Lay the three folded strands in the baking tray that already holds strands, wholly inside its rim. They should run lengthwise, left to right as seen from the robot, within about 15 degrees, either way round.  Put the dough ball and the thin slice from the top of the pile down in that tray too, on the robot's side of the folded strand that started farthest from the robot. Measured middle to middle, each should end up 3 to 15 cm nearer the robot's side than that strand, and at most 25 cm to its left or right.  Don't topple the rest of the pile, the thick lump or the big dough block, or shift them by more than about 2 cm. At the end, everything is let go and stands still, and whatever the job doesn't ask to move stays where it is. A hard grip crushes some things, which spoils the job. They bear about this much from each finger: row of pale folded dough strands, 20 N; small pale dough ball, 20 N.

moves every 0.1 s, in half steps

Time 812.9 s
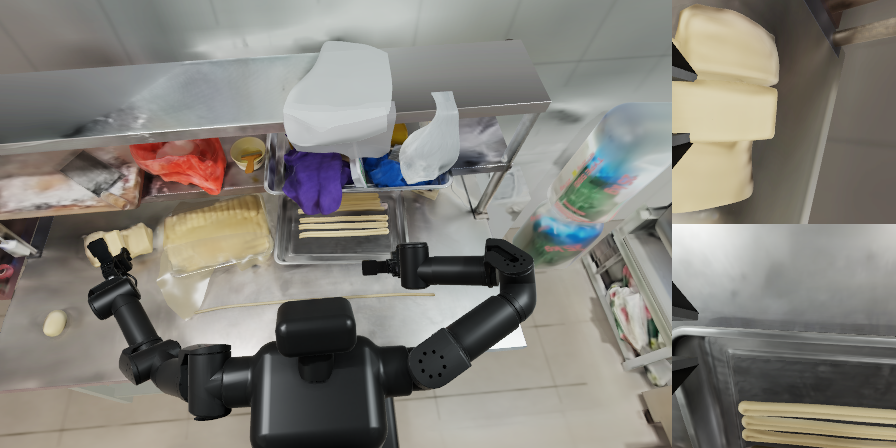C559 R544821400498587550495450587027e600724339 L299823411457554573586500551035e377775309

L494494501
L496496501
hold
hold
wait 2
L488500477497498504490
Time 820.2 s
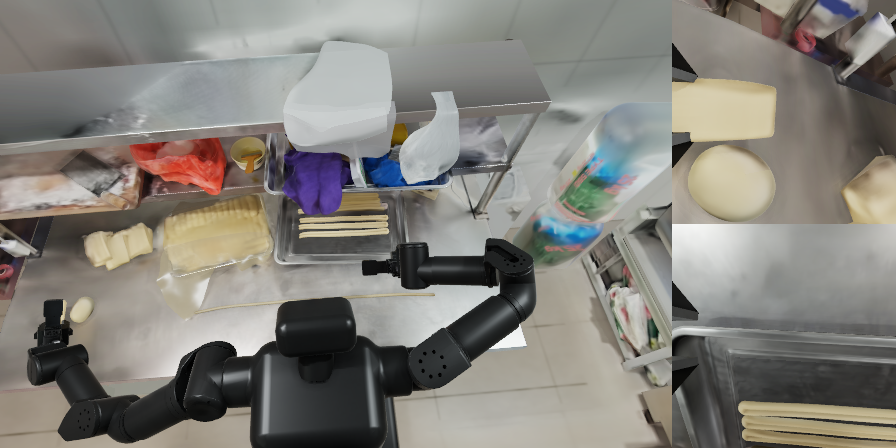C559 R544821400498587550495450587027e600724339 L265824347446565553583549526034e364762274

L500490500
hold
L501502496
L501502496
hold
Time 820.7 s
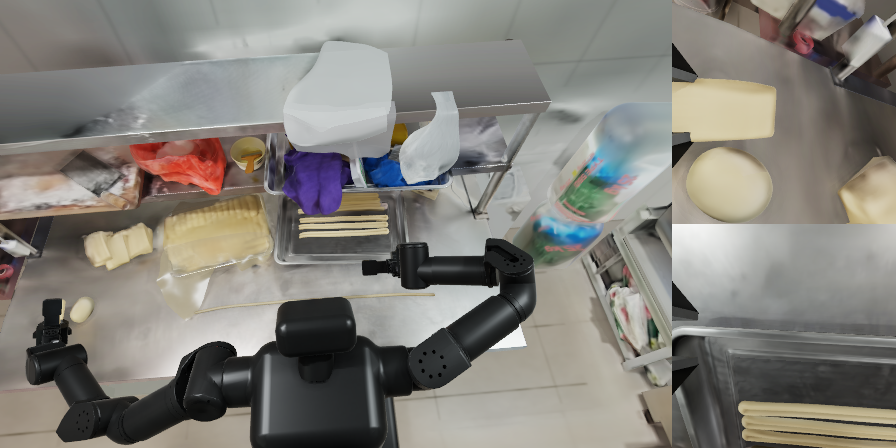C559 R544821400498587550495450587027e600724339 L265823347446565553583549526034e364762273

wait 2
L523494506500504498490
L546488513500510498490
L562484518500516500490
L566484516500518500490
L568482517500518500490
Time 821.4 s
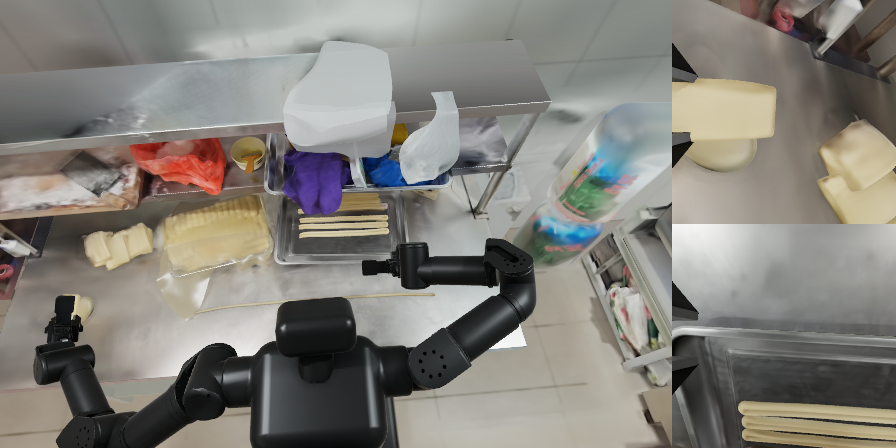C559 R544821400498587550495450587027e600724339 L278820351452565559586548517034e367762264

L566480516500518500490
L568482517500518500490
L568482517500516500490
L568484517498516500490
L568484519498518500490
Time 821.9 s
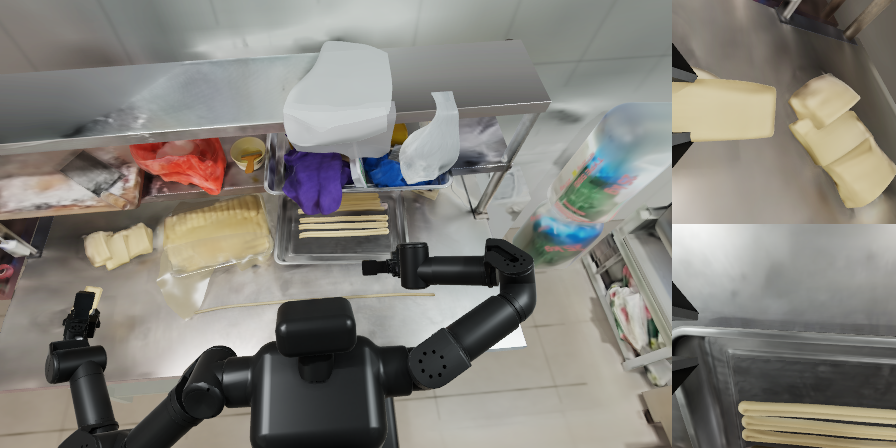C559 R544821400498587550495450587027e600724339 L295815356462566565588548504034e370762256

L570488519500518500490
L570490517500518500490
L568492517500518500490
L568490519500516502490
L572492519500518500490
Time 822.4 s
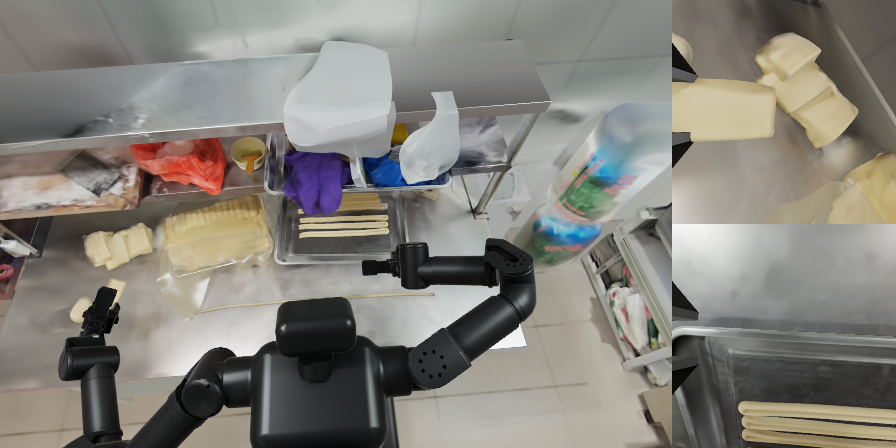C559 R544821400498587550495450587027e600724339 L312812361472565570587548491034e372761251

L570494519498518500490
L570498517498518500490
L574500520500518500490
L572502517500518500490
L572502517500518500490
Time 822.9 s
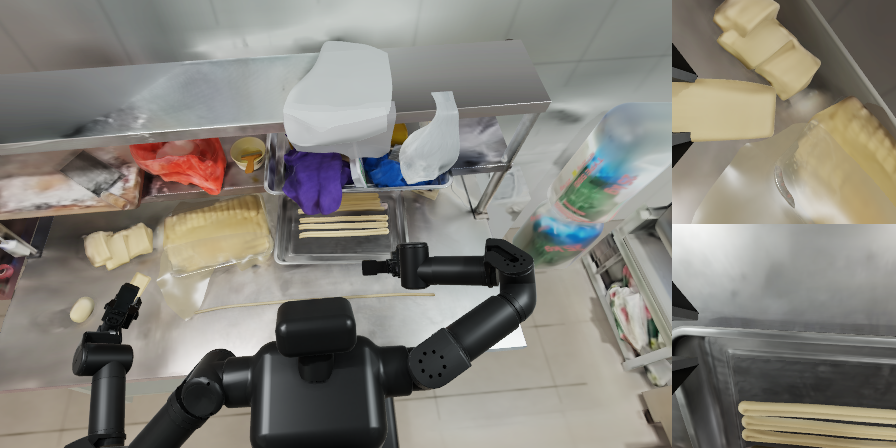C559 R544821400498587550495450587027e600724339 L330811365483566574585548477034e373760248

L574502520498518500490
L574504520498516498490
L572502519500518500490e502504500
L570502519500518500490
L574502520500518498490
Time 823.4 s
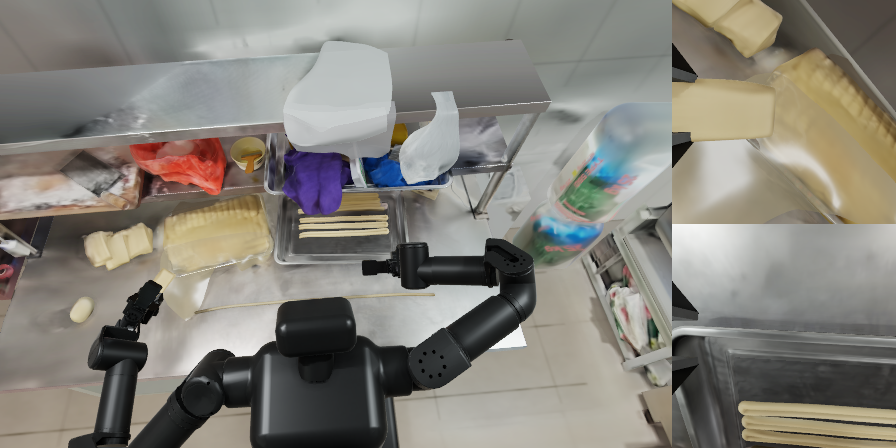C559 R544821400498587550495450587027e600724339 L347812370494566575581547465034e373760248

L573500522500518500490
L573500522500518500490
L574502520500518500490
L572504519500518500490
L571502521500518500490
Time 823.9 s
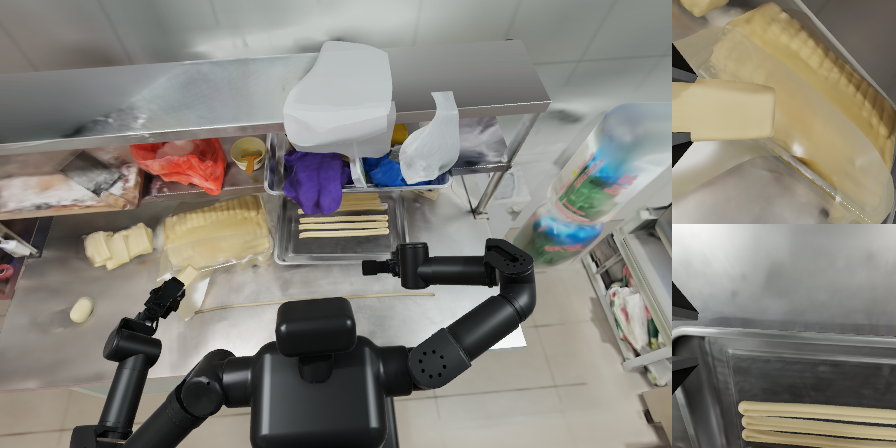C559 R544821400498587550495450587027e600724339 L365813375506566575575546453034e371759250

L573498522500518500490
L573498522500518500490
L573500522500518500490
L571502521500518500490
L572500519500518500490
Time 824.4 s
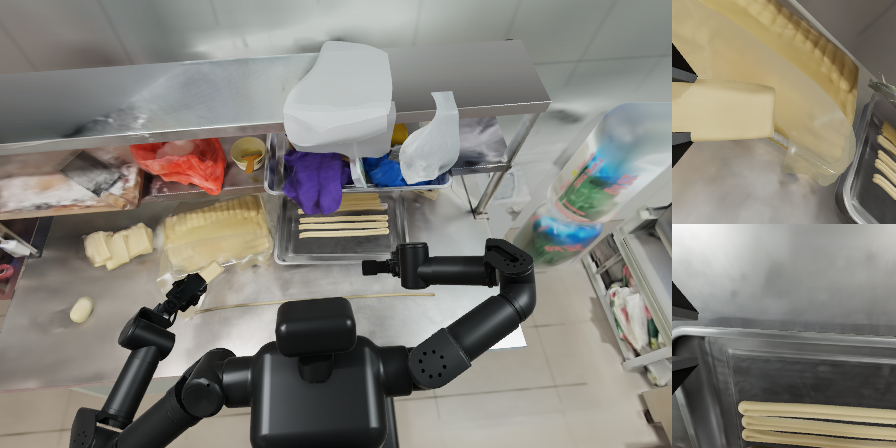C559 R544821400498587550495450587027e600724339 L381813379516566573568546443034e368758256

L572500519500518500490
L574500520500518500490
L574500520500518500490
L574500520500518500490e488506541
L571500521500518500490e490506543
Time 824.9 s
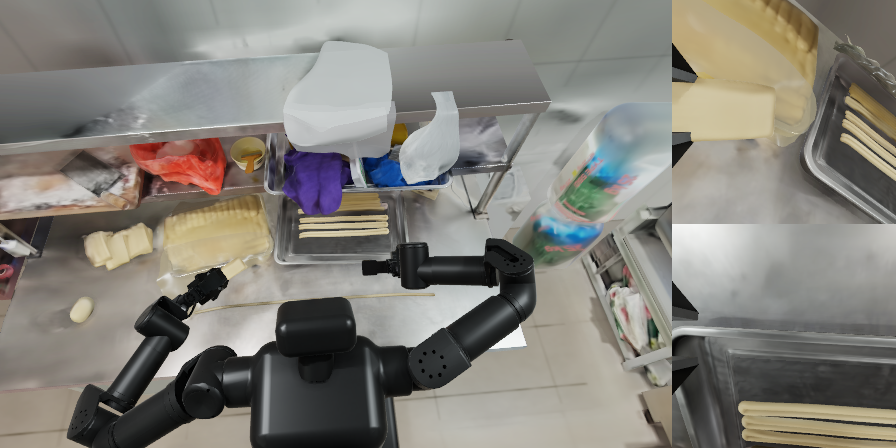C559 R544821400498587550495450587027e600724339 L400813384528566569558546433034e364758266

L573500522500518498490
L571498521502518500490
L572500519500518500490
L571498521500518500490
L571498521500518500490
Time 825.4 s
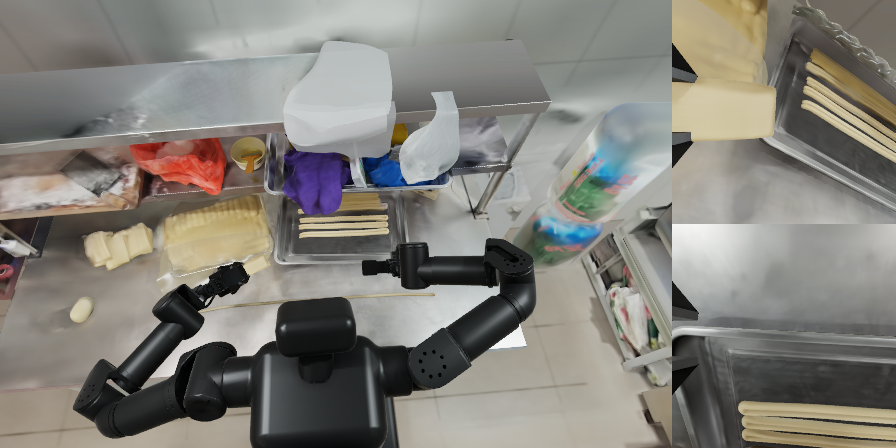C559 R544821400498587550495450587027e600724339 L417814389538566565548545425034e362759277

L569500521502518500490
L571500521502516500490
L573500522500516498490
L573496522500518498490
L571498523500518500490
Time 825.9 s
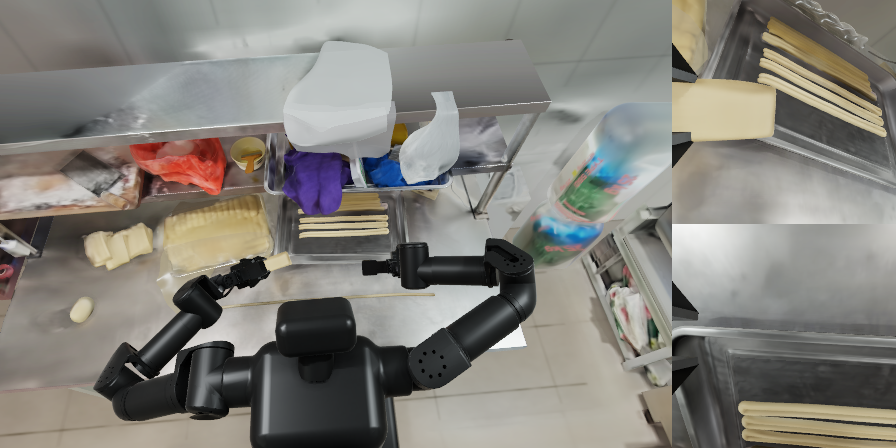C559 R544821400498587550495450587027e600724339 L436814394548566557535545418034e367768289

L571498523500516500490
L571498521500516498490
L571498521502518498490
L571498521502518498490
L574498520500518500490
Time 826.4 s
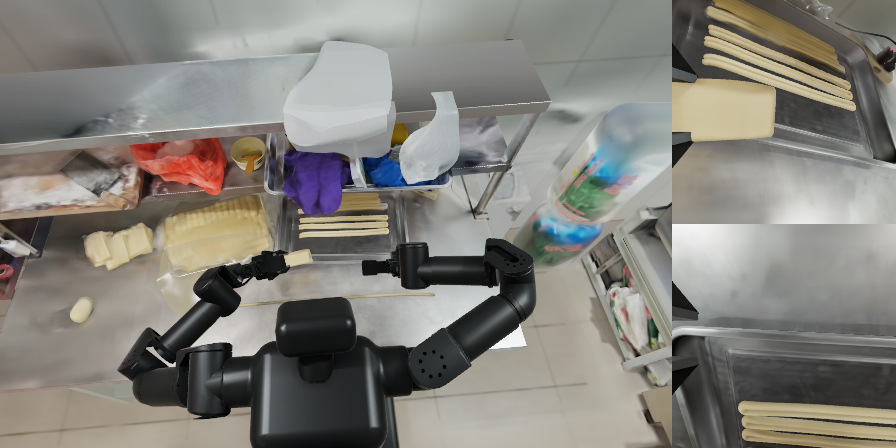C559 R544821400498587550495450587027e600724339 L453815399556566550523545414034e375775301

L574498520500518500490
L573498522502516498490
L571500521500516498490
L571500521500518500490
L569500525502518500490
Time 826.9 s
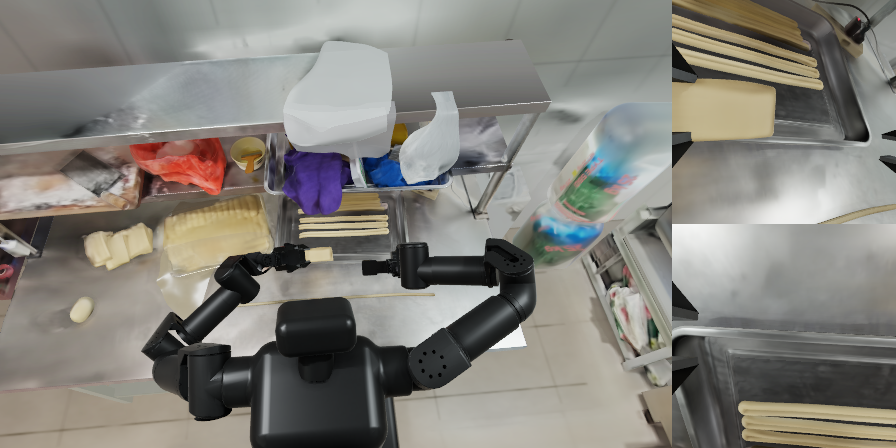C559 R544821400498587550495450587027e600724339 L471815404563566541510545411034e385780313

L568504529500518500490
L565508532500518500490
L557510541502512500490
L552516546
L545522551
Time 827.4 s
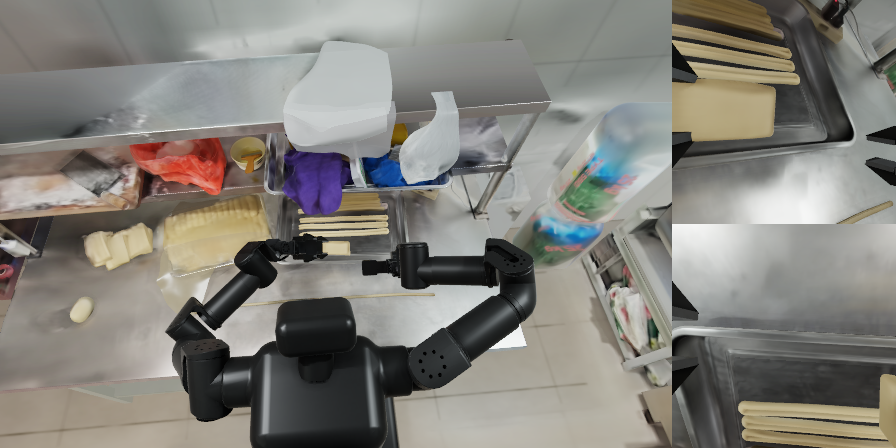C559 R544821400498587550495450587027e600724339 L486818413567566534501545411034e398781325

L538524556
L531532554
L530538548
L519526528
L513528517
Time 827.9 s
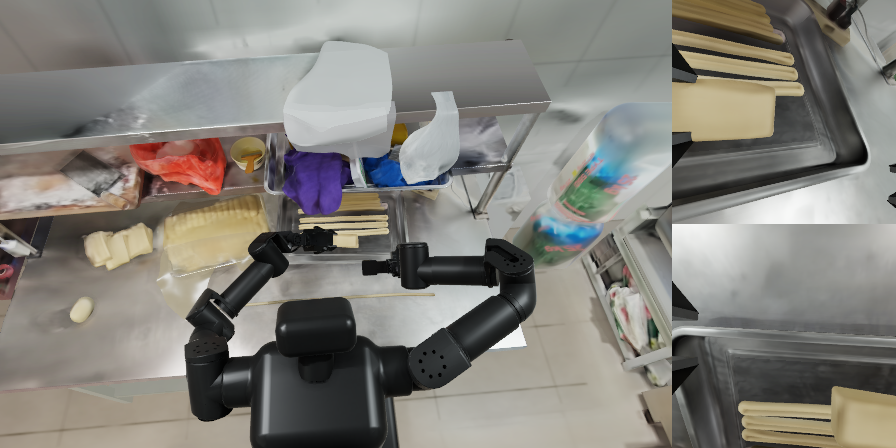C559 R544821400498587550495450587027e600724339 L492826424567565534502545411034e409780333

L514534515
L514538511
L511524508
L507518505
L508518503
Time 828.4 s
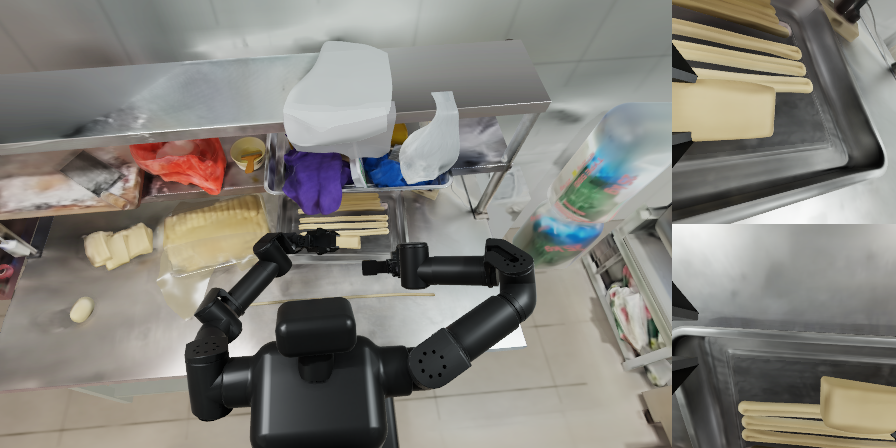C559 R544821400498587550495450587027e600724339 L495833426567566534502545411034e414780335

L508518501e504490511
L508514501e502490513
L504512503
L502514502
L508512501
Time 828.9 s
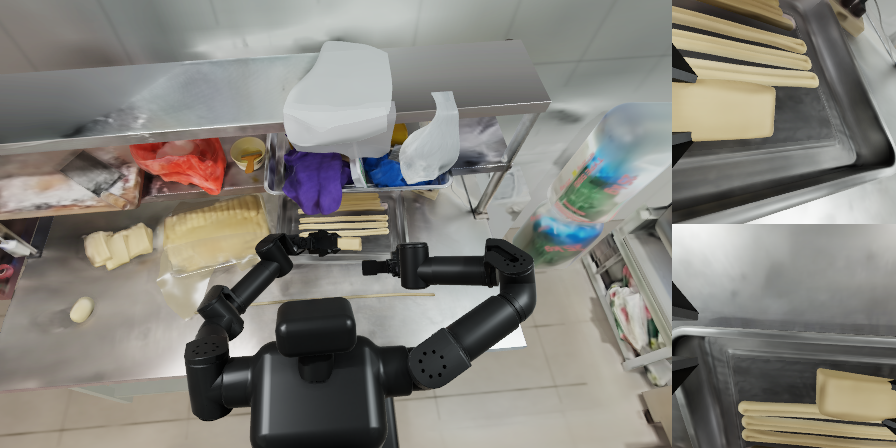C559 R544821400498587550495450587027e600724339 L496837426567566534502545411034e415779336

L506508503
L504502503500500500523
L500502500500500500523
L500502498500500500517
Le495492507
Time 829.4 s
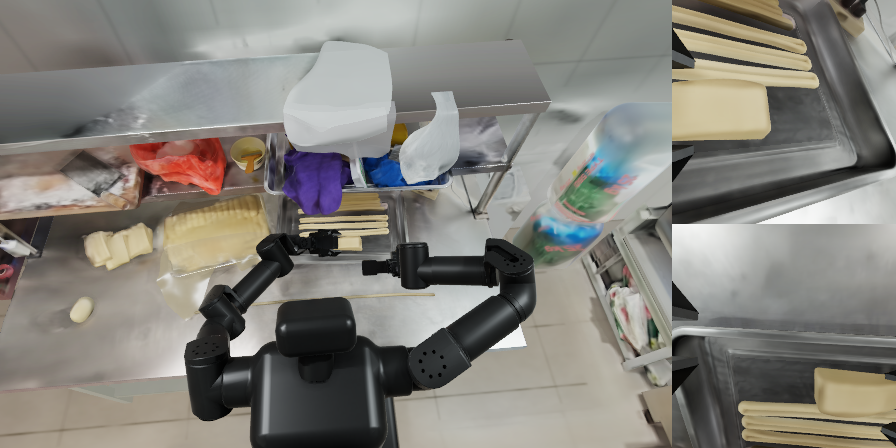C559 R544821400498587550495450587027e600724339 L497837426568565535502545411055e416779337

Le495492507
L496502501
hold
hold
hold
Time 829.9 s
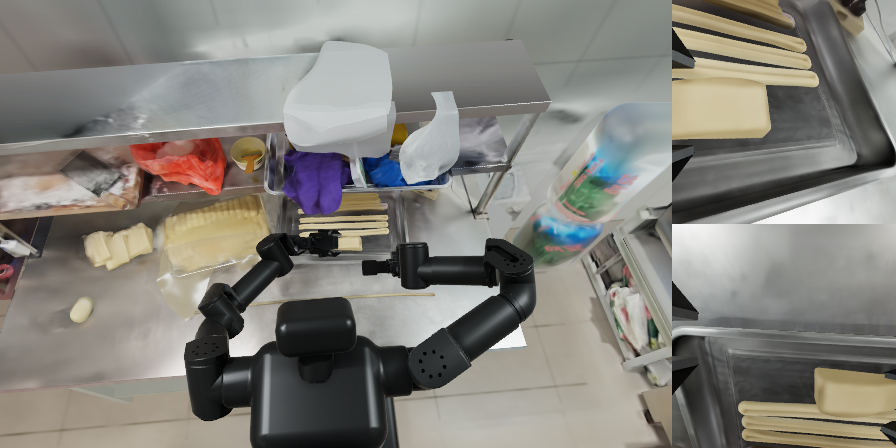C559 R544821400498587550495450587027e600724339 L497837426567565534502545411055e416778337

hold
hold
hold
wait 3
L489478496
L479456490
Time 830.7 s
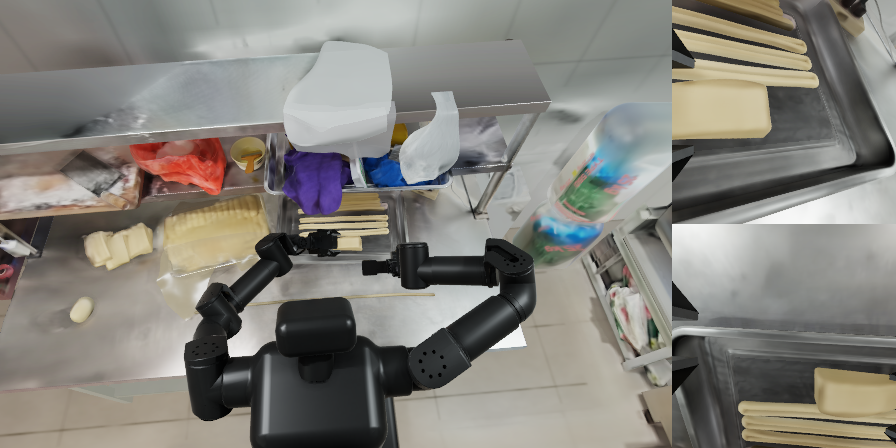C559 R544821400498587550495450587027e600724339 L495835426567566534502545411055e413778336

L473442483
L470442476
L461452466501490496500
L459462458501480494500
L459474448499478492507
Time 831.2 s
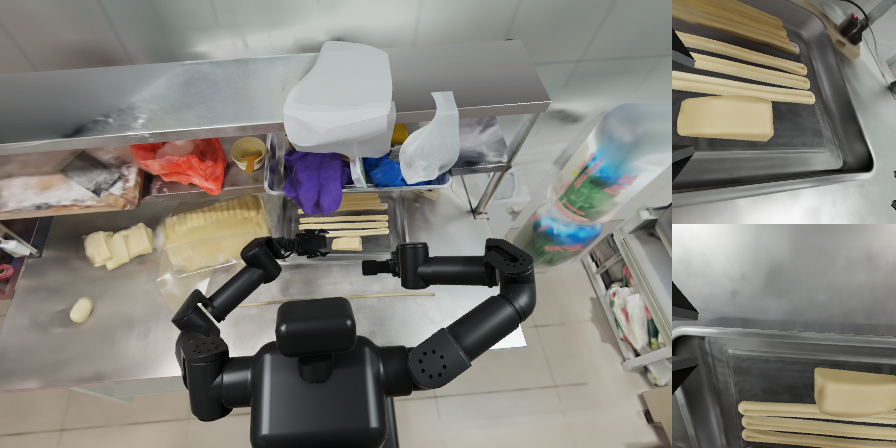C559 R544821400498587550495450587027e600724339 L485823419565564541512545412056e398779328

L457476445501478492507
L453480449501478494509
L453480447499478494505
L450482452499478492506
L445486455501478492500
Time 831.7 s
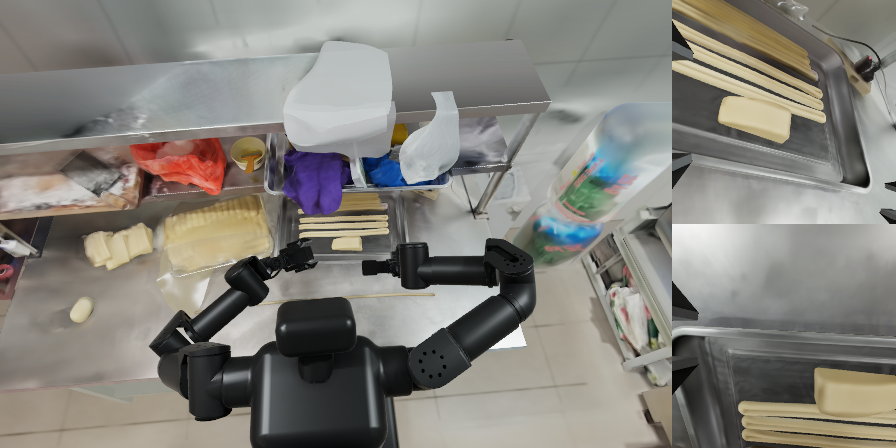C559 R544821400498587550495450587027e600724339 L472818408558560555532545417066e387781312

L440490460501476494505
L438492462499476494500
L437496466499476492500
L432500471501476492500
L431504475499476494500
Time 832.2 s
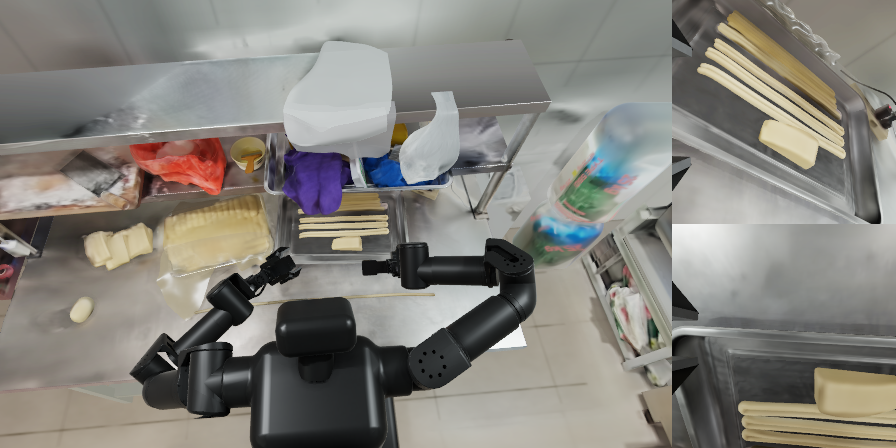C559 R544821400498587550495450587027e600724339 L456816400548556567553543427069e379780296

L431504477499478494500
L431504479501478494505
L428506481501476494505
L430506481499476494506
L430506481499478494500
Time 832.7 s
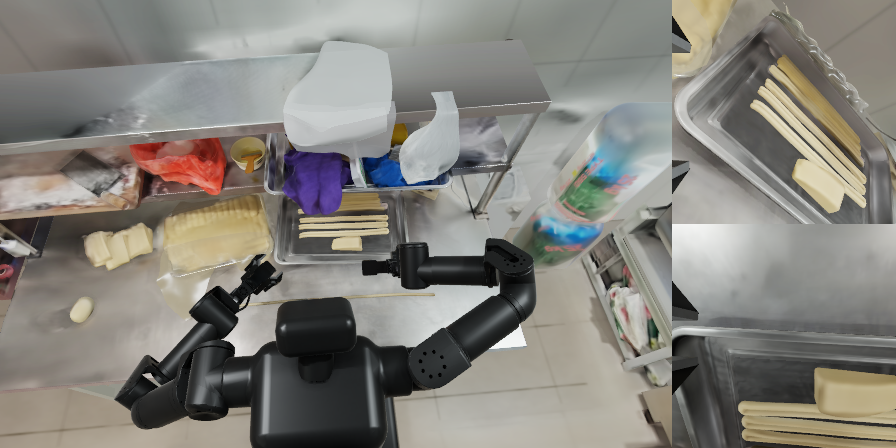C559 R544821400498587550495450587027e600724339 L438817396536553576569540440075e376778282

L428506481501478494500
L426506480501476494500
L428506481499476494500
L430504481501476494500
L430504481501476494505e516500446
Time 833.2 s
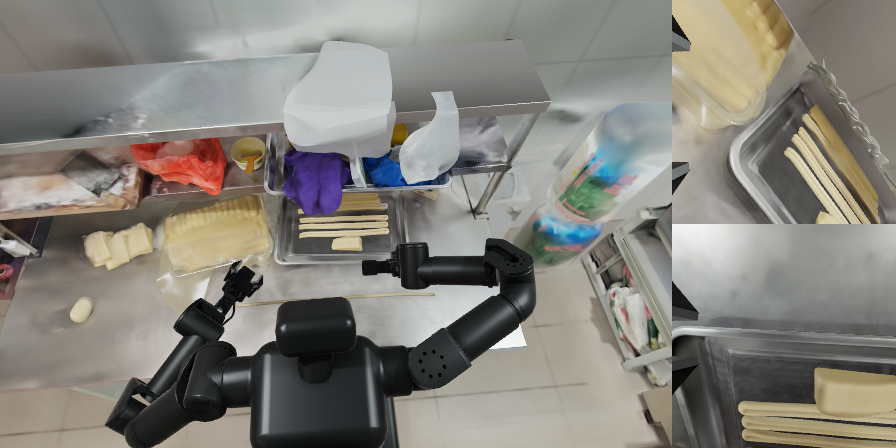C559 R544821400498587550495450587027e600724339 L420818392522551583582537456077e375775269

L431506479499476492505
L430504481501476492505
L426504482501476494500
L426508480501476494500
L426506482501476494500
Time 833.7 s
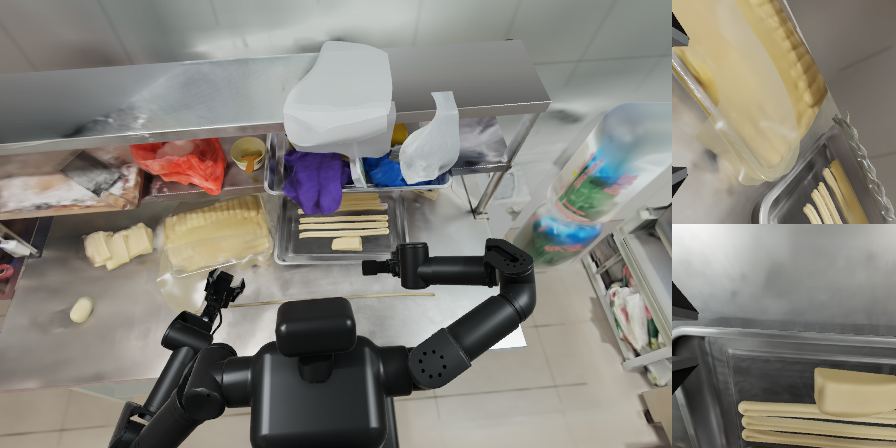C559 R544821400498587550495450587027e600724339 L402820388507550586591532474082e380776259

L426508480499476494500
L426504482501476494500
L426504482501476494505
L426506480501474494505
L426504480501474494505
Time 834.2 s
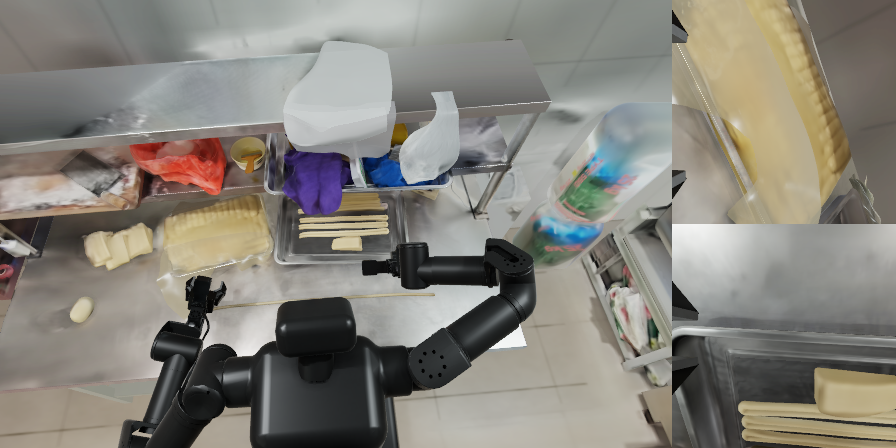C559 R544821400498587550495450587027e600724339 L384821383491549587596527494086e385777252

L428506481501476492500
L426504482501476494500
L426504482501476494500
L426504480501476494500
L424504482501474494500
